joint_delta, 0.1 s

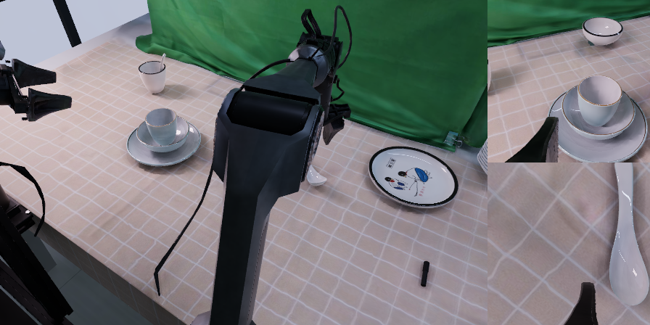R joints 12 115 -96 -4 57 -30, 440 -186 122, 22 5 -97, 70 -71 12, 64. L joints -23 16 -17 4 23 -3, 184 227 227, 88 -34 -34, -36 -93 0, 95. Camera -111 -401 604, 60 41 -69, 57 -82 0

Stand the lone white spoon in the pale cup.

R503525461493525489500 L501483514509486490501
